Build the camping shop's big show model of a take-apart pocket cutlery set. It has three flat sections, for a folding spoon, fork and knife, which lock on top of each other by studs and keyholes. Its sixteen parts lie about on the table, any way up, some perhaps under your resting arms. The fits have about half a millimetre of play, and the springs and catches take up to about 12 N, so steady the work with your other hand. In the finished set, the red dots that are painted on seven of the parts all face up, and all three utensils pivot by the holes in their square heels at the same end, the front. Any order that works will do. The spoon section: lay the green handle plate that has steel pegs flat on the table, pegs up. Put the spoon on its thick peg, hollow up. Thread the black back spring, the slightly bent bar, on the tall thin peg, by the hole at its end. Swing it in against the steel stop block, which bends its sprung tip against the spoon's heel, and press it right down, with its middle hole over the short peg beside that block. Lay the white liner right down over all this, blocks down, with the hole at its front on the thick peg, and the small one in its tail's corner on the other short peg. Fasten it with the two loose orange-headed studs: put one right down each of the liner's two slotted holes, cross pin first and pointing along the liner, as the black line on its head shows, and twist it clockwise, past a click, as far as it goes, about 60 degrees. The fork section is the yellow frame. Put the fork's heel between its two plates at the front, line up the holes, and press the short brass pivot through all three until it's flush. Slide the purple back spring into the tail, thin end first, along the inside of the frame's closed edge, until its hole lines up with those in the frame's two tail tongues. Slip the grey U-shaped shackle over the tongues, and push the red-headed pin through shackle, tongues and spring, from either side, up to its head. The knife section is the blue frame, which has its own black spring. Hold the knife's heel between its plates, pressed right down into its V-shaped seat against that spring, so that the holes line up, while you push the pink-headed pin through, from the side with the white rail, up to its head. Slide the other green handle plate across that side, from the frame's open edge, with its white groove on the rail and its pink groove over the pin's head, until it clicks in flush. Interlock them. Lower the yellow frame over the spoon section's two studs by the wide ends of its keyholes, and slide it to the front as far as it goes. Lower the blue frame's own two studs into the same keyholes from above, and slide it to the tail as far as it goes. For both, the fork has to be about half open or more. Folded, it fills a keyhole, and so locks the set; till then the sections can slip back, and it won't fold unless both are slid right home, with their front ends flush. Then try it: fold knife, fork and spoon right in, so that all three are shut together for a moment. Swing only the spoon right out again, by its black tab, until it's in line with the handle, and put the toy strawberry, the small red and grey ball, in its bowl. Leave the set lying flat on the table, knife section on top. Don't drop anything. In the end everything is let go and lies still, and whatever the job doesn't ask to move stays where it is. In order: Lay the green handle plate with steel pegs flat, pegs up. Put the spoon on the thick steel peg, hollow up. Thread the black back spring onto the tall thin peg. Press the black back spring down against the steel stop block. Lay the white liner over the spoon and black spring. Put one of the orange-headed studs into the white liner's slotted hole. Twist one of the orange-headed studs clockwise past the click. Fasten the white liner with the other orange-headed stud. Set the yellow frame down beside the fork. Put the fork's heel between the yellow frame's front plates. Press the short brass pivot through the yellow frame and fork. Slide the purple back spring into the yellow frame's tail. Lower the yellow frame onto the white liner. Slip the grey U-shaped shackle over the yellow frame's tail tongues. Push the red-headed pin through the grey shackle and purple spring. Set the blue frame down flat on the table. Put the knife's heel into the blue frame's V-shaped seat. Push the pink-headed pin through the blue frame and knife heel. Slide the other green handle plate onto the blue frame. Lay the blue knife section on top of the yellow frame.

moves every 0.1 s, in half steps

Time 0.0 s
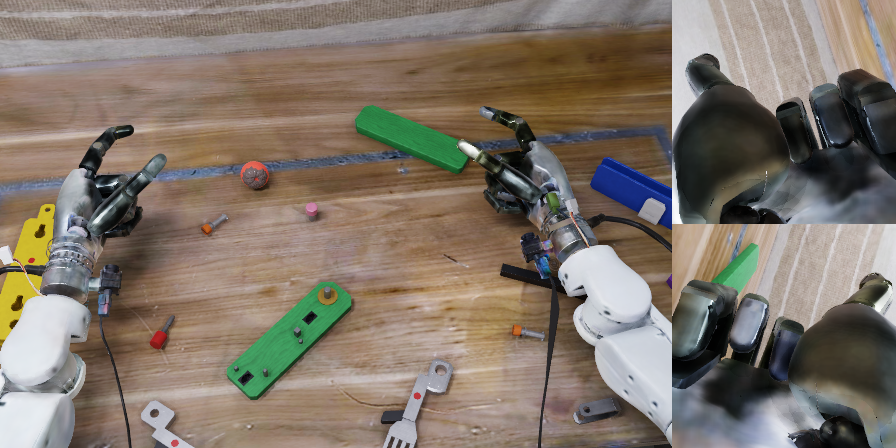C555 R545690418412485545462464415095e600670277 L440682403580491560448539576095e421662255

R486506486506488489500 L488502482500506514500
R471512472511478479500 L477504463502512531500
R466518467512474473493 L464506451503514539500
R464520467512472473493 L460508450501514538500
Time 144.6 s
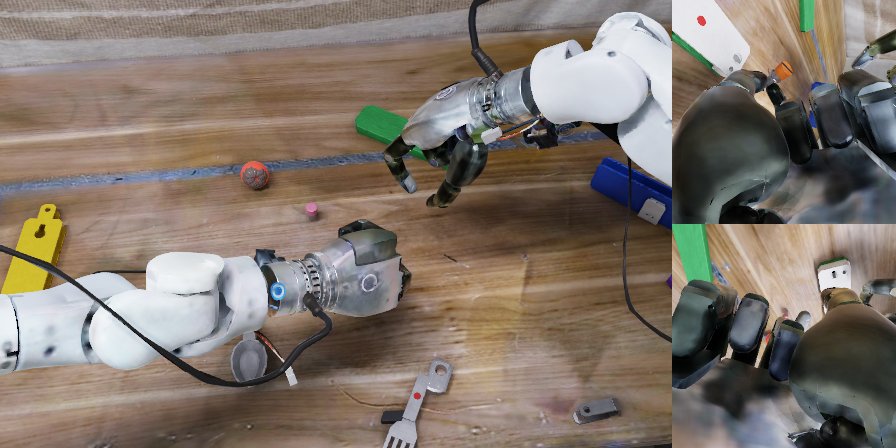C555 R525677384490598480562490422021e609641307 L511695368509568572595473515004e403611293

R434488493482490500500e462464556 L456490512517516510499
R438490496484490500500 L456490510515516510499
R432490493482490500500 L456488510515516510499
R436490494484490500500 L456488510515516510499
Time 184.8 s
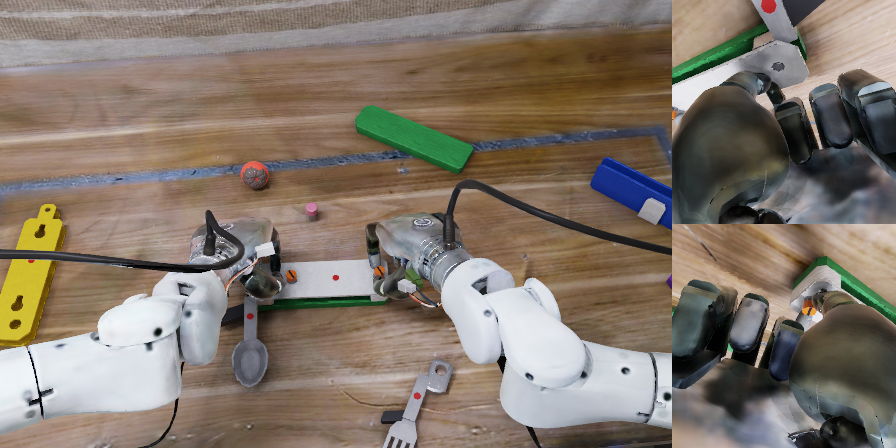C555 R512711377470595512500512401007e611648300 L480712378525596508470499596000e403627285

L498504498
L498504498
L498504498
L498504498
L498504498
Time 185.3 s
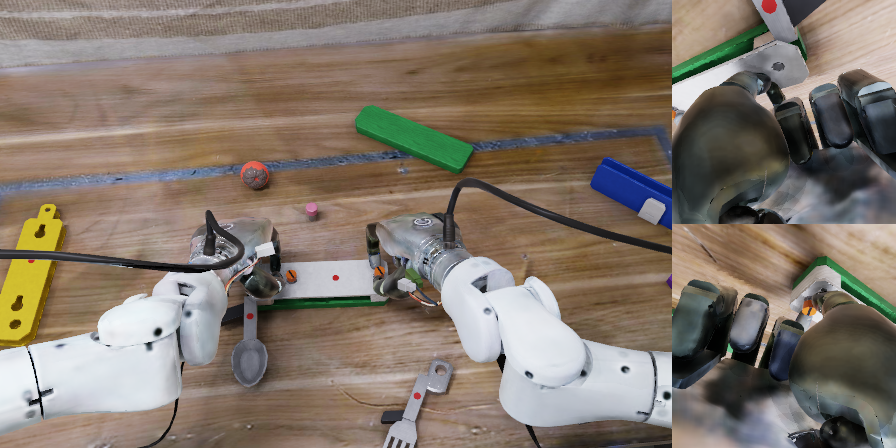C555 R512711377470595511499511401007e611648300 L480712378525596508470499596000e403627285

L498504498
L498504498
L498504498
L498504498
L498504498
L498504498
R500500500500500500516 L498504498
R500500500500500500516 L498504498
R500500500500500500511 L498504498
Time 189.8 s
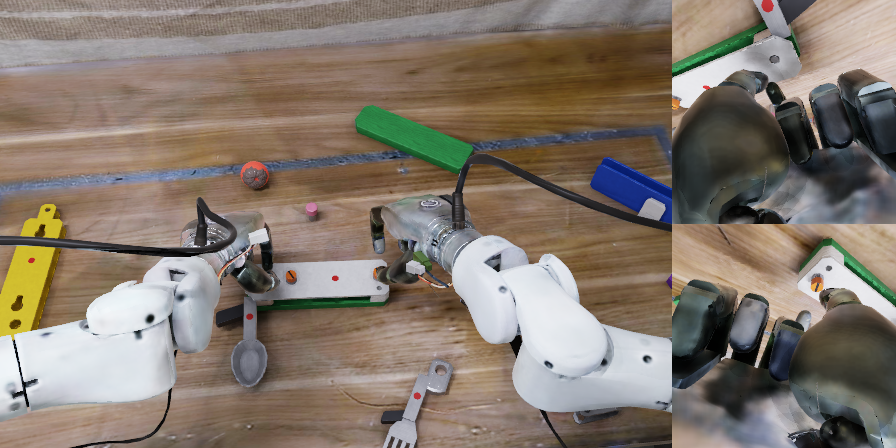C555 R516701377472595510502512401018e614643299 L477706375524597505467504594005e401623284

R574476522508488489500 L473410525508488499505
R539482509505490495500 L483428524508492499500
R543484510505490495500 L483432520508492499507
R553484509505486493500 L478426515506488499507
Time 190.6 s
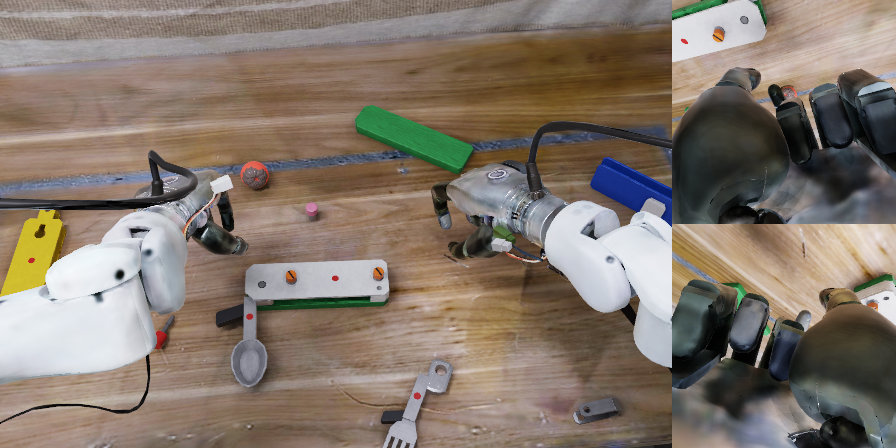C555 R537695382480597513520517404018e629623290 L467687377523597509453503588016e397617283

R576478522506486489500 L463416521508484499505
R550484517505492493500e513470476 L479432521508490499500
R547486514505492493500e511474477 L477436521508488499511e497476506
R557486510503488492500 L464436515506484501511e495468507
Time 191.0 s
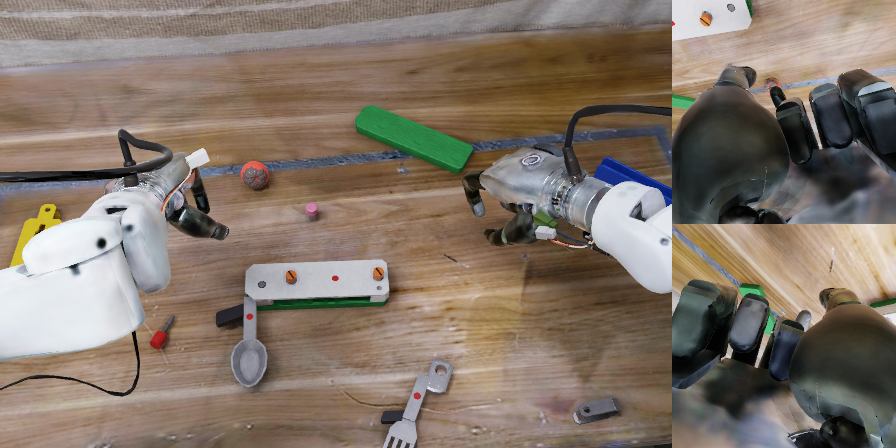C555 R548692385484598515529519406018e633616284 L460679377522597510444504583026e396613283

R578478522505488491500 L450418526510480503506
R554482517505492493500 L468430528510488501500
R562478520507492493500e506506469 L460438531512486504511
R568478519507488491500e506506471 L450448524508480501511
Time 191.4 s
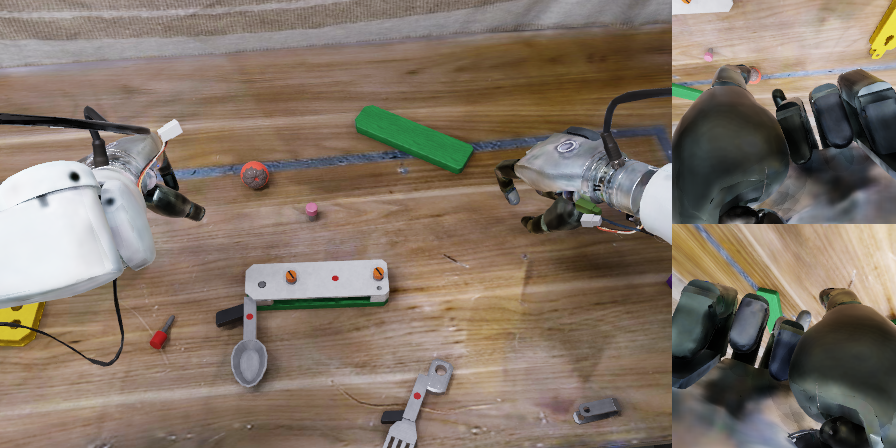C555 R559689387488598517538520410018e634615278 L453672377521597513435504576035e395604284

R578476522507490491500 L440450524508478503507
R554480519505494495500 L456450528510484503500
R525492509e501530490 L450466526508482503512
R506502501e499550490 L437476522508474501512
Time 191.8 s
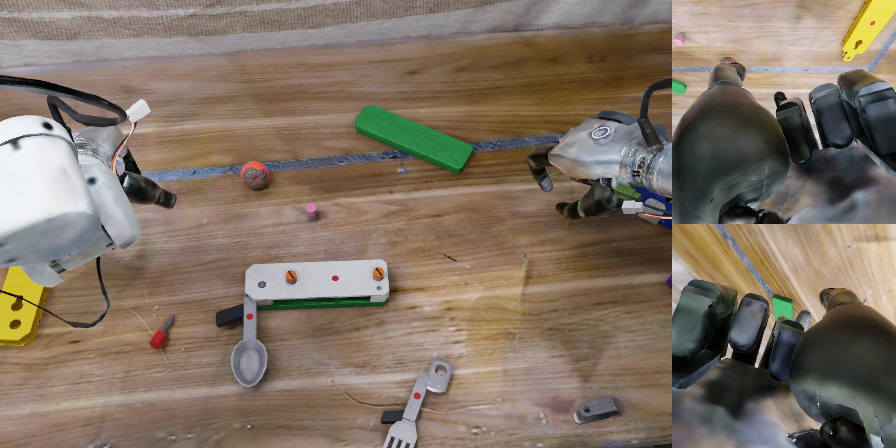C555 R567686389491598519543521412018e634617275 L444669379518597516425503566047e394598285

L441478522508476503507
R499494504 L439478522506476503510e501478504
Re495540493 L433480521506472501510e501468504
Re493554491 L438478524508476503505
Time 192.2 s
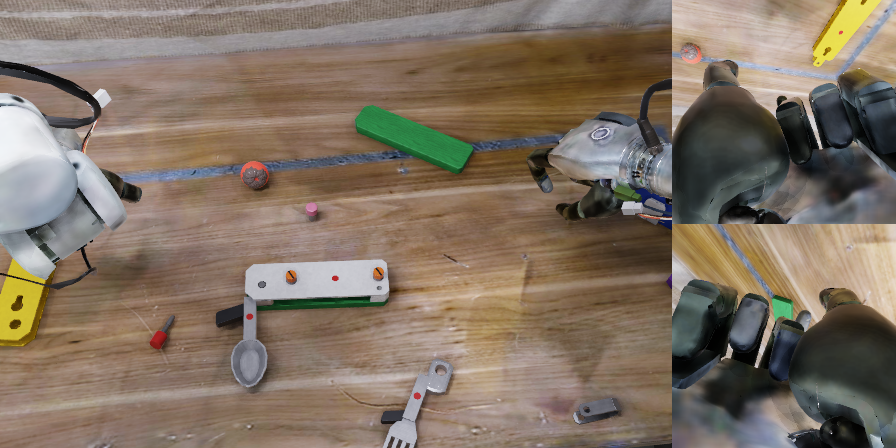C555 R567686389491598519543521412018e634623274 L432669380515597519415503552058e395593286

L437490522507476505506
R501494504 L433502519505472505505e548330533
Re493538495 L435502518505474507500e569322543
Re489548494 L417504521509472511500e577348546
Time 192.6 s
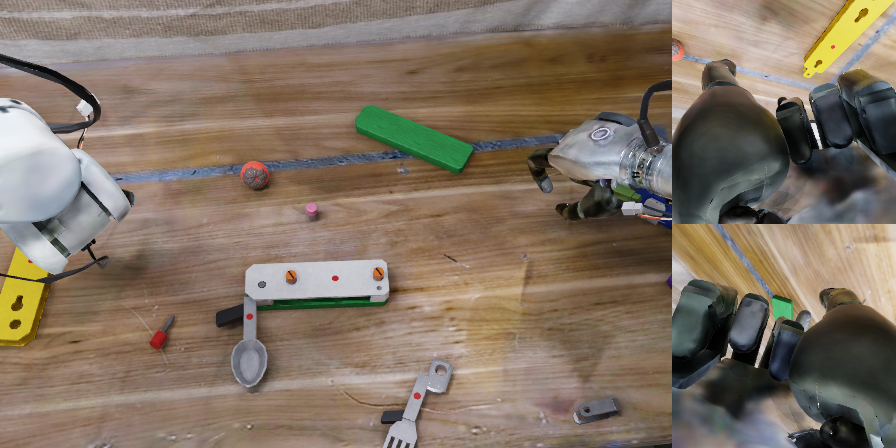C555 R567686389491598519543521412018e633629273 L428675380517597519409508541062e400579290

L386510525510468515500e571390540
R501494504 L386518523508470515500e560438536
L417528519506478513500
Re492526499 L449540518503484504500
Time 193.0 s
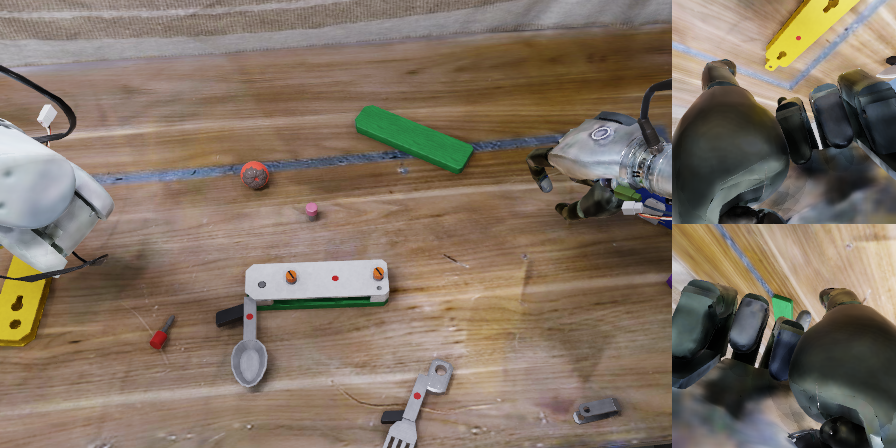C555 R567686390491598519542521412018e632633272 L411682382507597524403502523062e410569297

Re490528497 L458546513503486504500
L462552511502486502500
R499494504 L468556512502488502500
R500498502 L470552512502488502500
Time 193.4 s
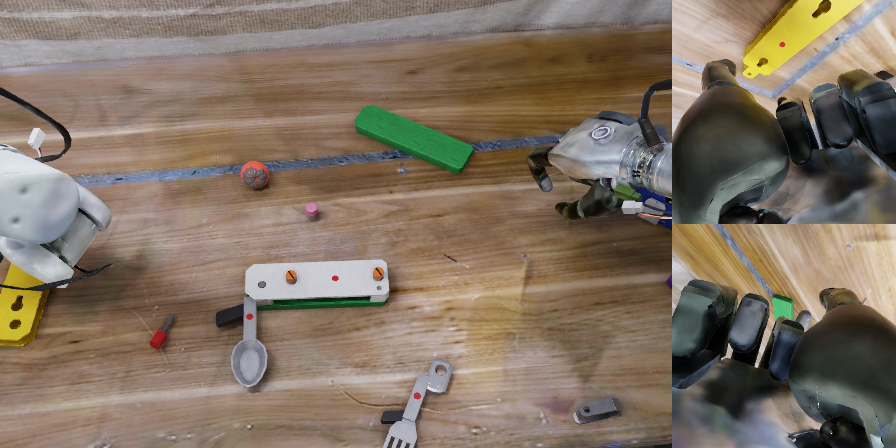C555 R567686390491598519542521412018e631636272 L403694383504597524401501513062e413576302

L485532508502492502500e529516524
L490522513504494503500e533506523
Re496512497 L488516517504496503500
Re496514497 L486516514
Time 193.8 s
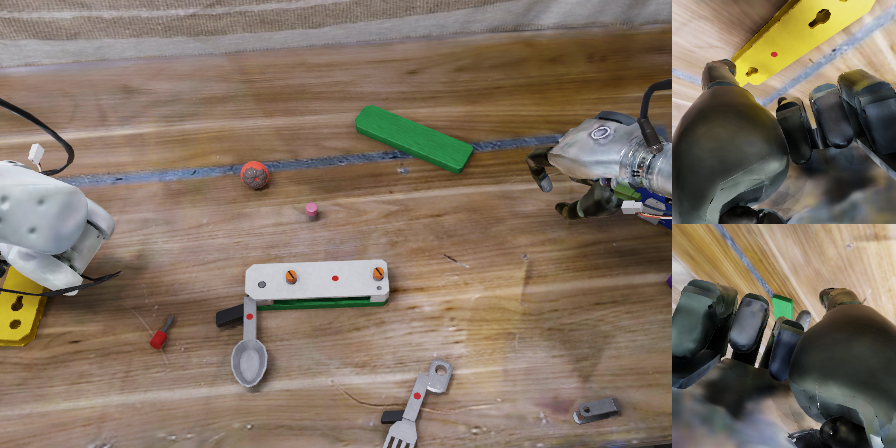C555 R567686390491598519542521412018e631636272 L400701383503597524400501507062e417580306

L490516511504496503500
L492510511e519508513
L496506512504498501500e521504513
L496502514
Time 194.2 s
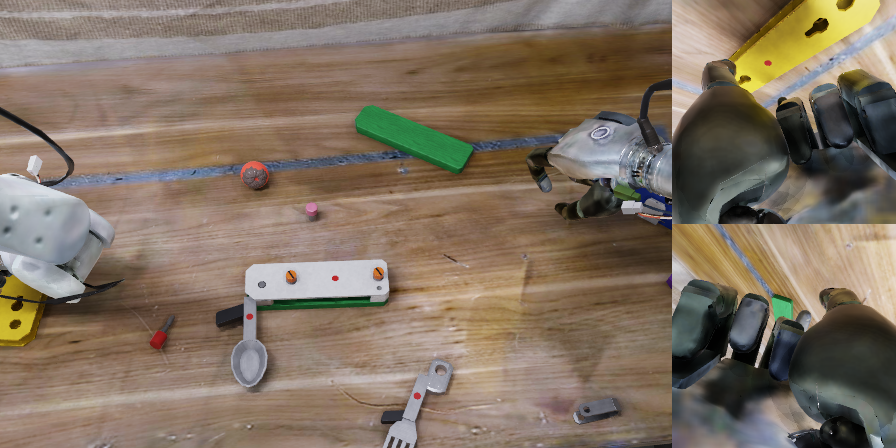C555 R567686390491598519542521412018e631637272 L398705383502597525400501504062e419583307

L494500515502498502500
L496504512
L500502512
L504496513
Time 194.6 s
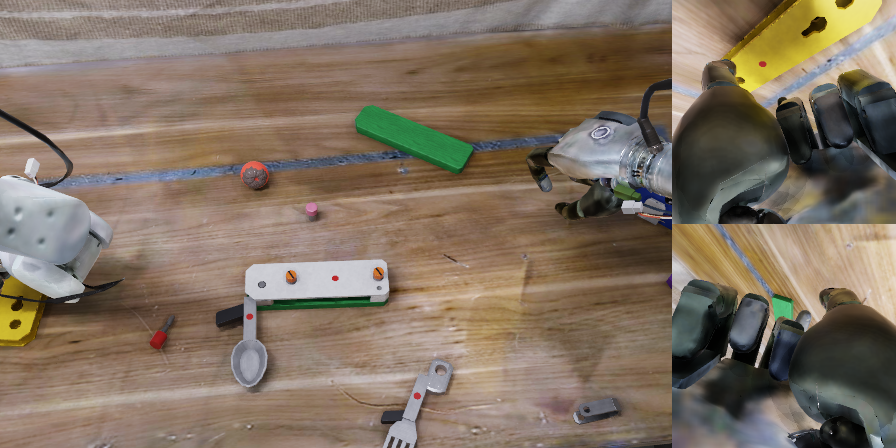C555 R567686390491598519542521412018e631637272 L396707383501597524400501503062e420584308

L506492513
L506488513
L506488513
L506488513
L506488513
L506488513
L505490511
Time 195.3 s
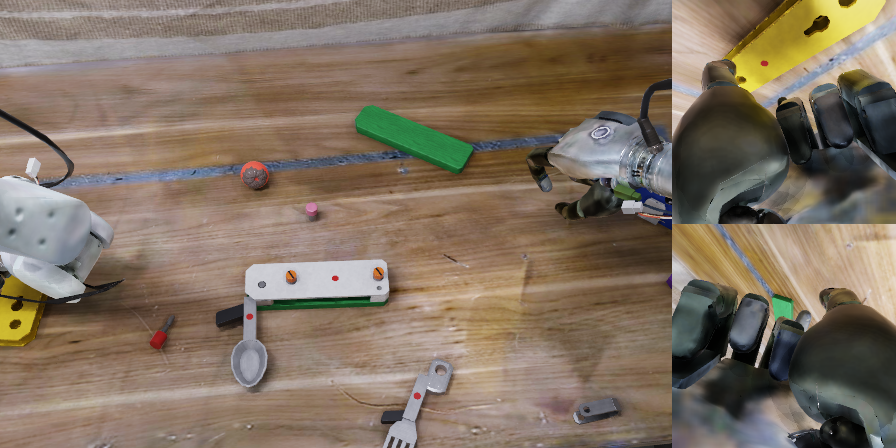C555 R567686390491598519542521412018e631637272 L396707384501597525400501503062e420585308

L505492509
L501494504
L501496504
L501496504
L499496504
L500496502
L500496502
L499496504
L499498504
L500498502
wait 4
L499516508502498500500
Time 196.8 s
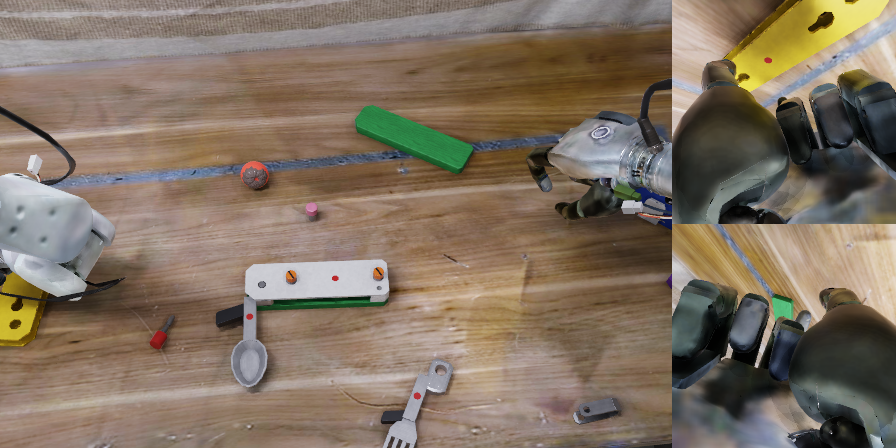C555 R567686390491598519542521412018e631637272 L396707385501597526400500503062e421585308

L498532514
L496546514
L496550512
L499532506
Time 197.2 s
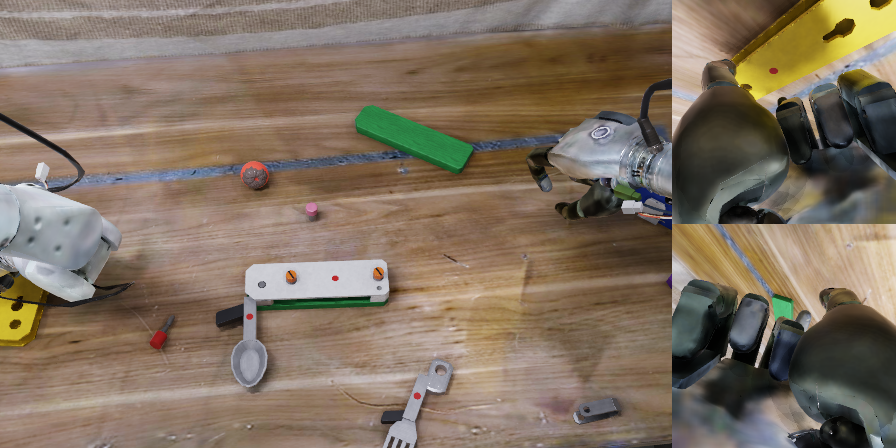C555 R567686390491598519542521412018e631637272 L396713387501596526400500503062e423591310

L501522504
L501518506
L501514504500500500460
L502508500500500500460
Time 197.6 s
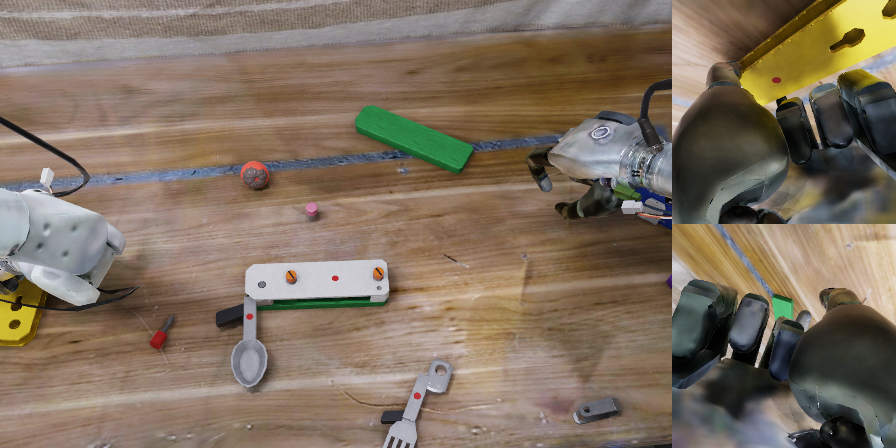C555 R567686390491598519542521412018e631637272 L396716388501596526400500503051e424595310

L502504500500500500460
L502504498500500500460
L502504498500500500460
L500476498
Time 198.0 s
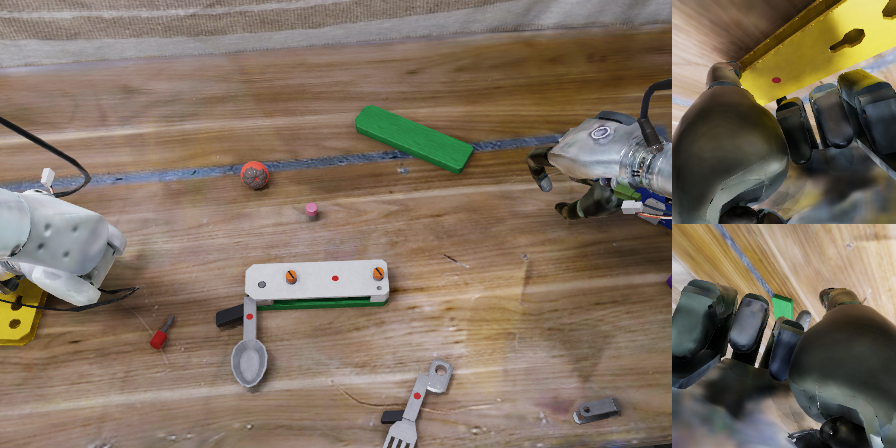C555 R567686390491598519542521412018e631637272 L396716388501596526400500503052e424594310

L500448498
L496452503
L493472507
L496496497
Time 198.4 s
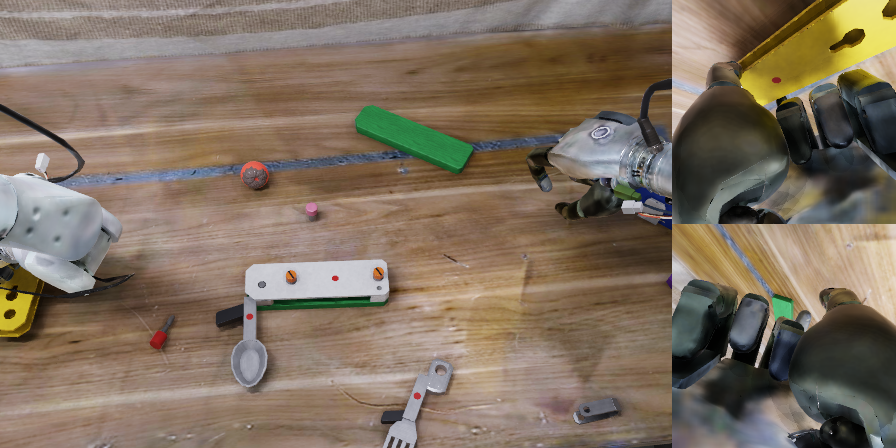C555 R567686390491598519542521412018e631637272 L396710388501596527400500503052e423589310

L497498496
L496498499
L494496501
L494498501
L496498499
L496498499
L496498499
L496498499
L496498499
L496498499
L496498499
